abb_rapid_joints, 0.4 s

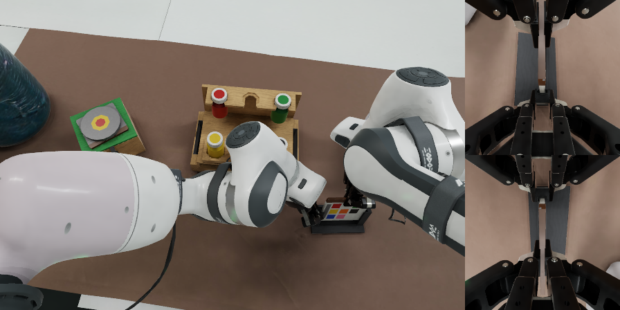R joints 5 -1 15 -128 4 113 -78, 413 -229 107, -27 -3 -96, 95 13 -27, 7. L joints -30 26 -27 -113 -44 153 66, 389 -170 52, -13 -59 -80, -96 -13 26, 19. Camera 181 24 777, 42 4 -91, 13 -99 1
T_ROB_R: MoveAbsJ [5.4,-1.3,15.0,-128.3,4.3,113.0,-78.2], vmax, fine, tool0;
T_ROB_R: g_MoveTo 6.9;
T_ROB_L: MoveAbsJ [-30.0,25.7,-26.7,-113.3,-44.3,153.2,65.9], vmax, fine, tool0;
T_ROB_L: g_MoveTo 19.0;

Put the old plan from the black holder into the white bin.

T_ROB_R: MoveAbsJ [4.2,-3.3,14.6,-117.1,4.1,100.0,-78.3], vmax, fine, tool0;
T_ROB_R: g_MoveTo 0.0;
T_ROB_L: MoveAbsJ [-29.5,26.4,-27.4,-114.2,-45.5,154.7,67.9], vmax, fine, tool0;
T_ROB_L: g_MoveTo 0.0;
